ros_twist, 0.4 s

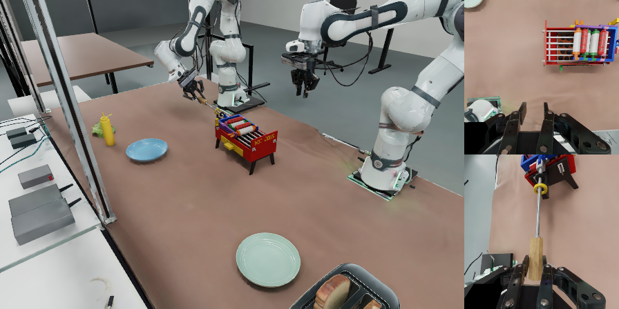R 290 -394 164, -45 35 -82, 87 -5 -50, 25. L 154 178 339, 0 0 -100, -5 -100 0, 32. Camera 1126 908 806, -53 -65 -55, -78 63 0

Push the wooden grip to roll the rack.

right_twist: {linear: {x: 0.002, y: 0.056, z: -0.002}, angular: {x: 0.00, y: -0.01, z: 0.01}}
right_gripper: {position: 0.000}
left_twist: {linear: {x: 0.000, y: 0.000, z: 0.000}, angular: {x: 0.00, y: 0.00, z: 0.00}}
left_gripper: {position: 0.031}
